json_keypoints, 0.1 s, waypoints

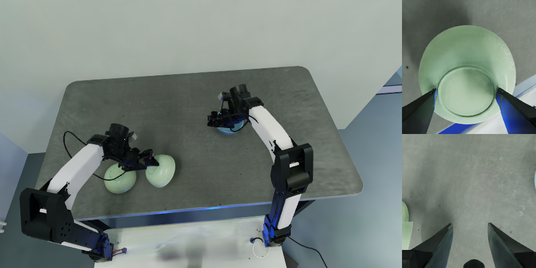R 409 -124 175, 27 58 -77, 23 -82 -53, 34. L 270 127 129, 3 -58 -82, -11 -81 57, 62. Camera -132 -39 948, 54 -4 -84, -8 -100 -1
{"right": {"points": [375.9, -193.8, 267.6, 402.6, -102.5, 189.7, 414.8, -146.3, 161.1]}, "left": {"points": [266.9, 196.5, 227.3, 265.6, 94.1, 152.5, 274.8, 160.7, 106.0]}}

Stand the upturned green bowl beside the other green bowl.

{"right": {"points": [392.8, -174.4, 244.7, 426.7, -111.3, 144.8, 440.8, -161.6, 132.2]}, "left": {"points": [255.0, 176.1, 219.4, 249.5, 109.3, 114.6, 261.2, 171.5, 95.2]}}
